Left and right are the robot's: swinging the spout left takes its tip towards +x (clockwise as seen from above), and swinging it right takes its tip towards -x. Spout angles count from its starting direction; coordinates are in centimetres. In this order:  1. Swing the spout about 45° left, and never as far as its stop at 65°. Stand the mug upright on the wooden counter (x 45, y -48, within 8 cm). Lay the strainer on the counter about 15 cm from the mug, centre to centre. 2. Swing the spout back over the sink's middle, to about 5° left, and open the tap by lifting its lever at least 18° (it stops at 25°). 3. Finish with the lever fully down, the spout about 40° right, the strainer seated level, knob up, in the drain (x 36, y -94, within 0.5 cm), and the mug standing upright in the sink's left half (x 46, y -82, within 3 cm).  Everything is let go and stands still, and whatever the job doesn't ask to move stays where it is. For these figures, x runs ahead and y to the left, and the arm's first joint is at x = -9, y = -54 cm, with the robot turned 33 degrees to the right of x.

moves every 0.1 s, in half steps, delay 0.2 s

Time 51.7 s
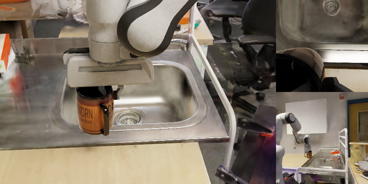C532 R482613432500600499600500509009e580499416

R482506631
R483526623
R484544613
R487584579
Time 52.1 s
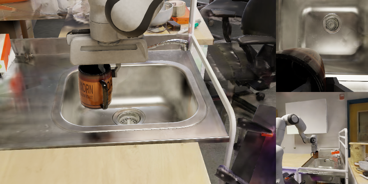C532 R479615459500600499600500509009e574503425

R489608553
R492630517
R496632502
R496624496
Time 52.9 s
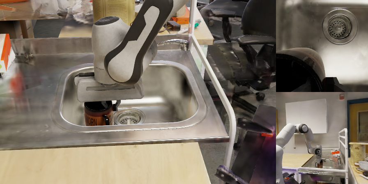C532 R478659470501600499600499510009e554524439

R500530504
R500520502
R498508500
R498500500500500500521
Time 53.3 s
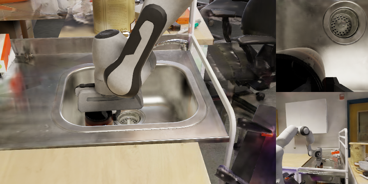C532 R478665470501600499600499510009e550528439

R500502500500500500521
R502502500500502500520
R504506498
R502506498
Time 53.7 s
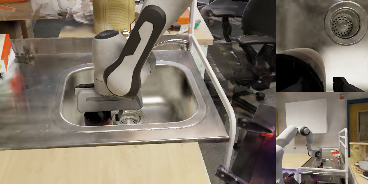C532 R477664470500600499600500509031e550529439

R500504500
hold
hold
hold
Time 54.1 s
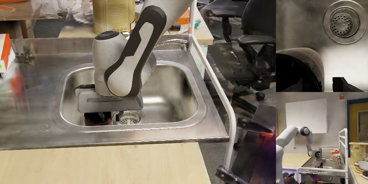C532 R478665470500600499600500509028e551528439

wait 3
R500478500500500500508
R500456500500500500508
R502416500
R506396499
R514382501500500500514
R520380504498498500514
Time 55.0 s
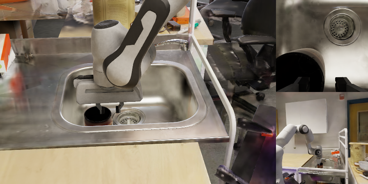C532 R477651470500600500600500509035e556521437

R527380509498498498508
R527380509
R526392506
R524404504
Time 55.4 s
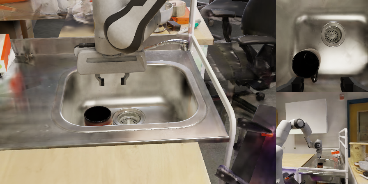C532 R481626473501600500600499509048e568508431

R520434504
R514454503
R506482499
R504494496
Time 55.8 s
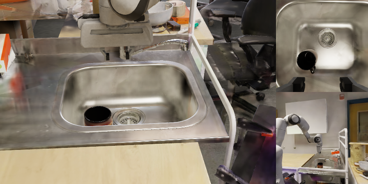C532 R485610474501600500600499509048e577502427

R502500496
hold
hold
hold
hold
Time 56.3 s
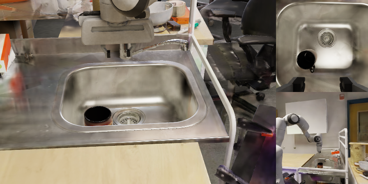C532 R485610474501600500600499510048e578501426

hold
hold
hold
hold
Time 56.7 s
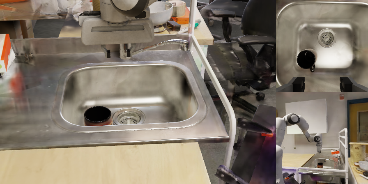C532 R485610474501600499600499510048e578501426

hold
hold
hold
hold
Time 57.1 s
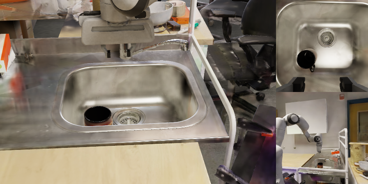C532 R485610474501600499600499510048e578501426

hold
hold
hold
hold
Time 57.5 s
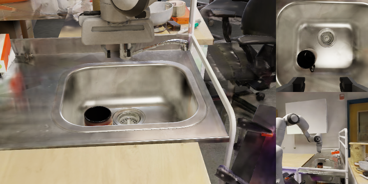C532 R485610474501600499600499510048e578501426

done
